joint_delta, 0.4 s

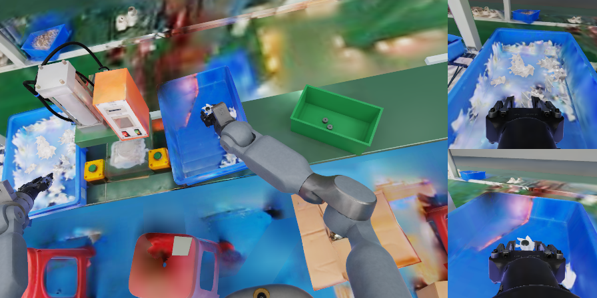R joints -3 83 -37 49 62 -21 18, 793 55 34, 78 31 -54, 37 -93 0, 42. L joints 21 -28 10 -48 -63 27 13, 642 679 32, 73 12 -67, 16 -99 0, 41. Camera 152 -35 972, 44 5 -90, -15 -98 -13

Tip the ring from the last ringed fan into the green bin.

R511428496619493441511458 L547568478388448518475501
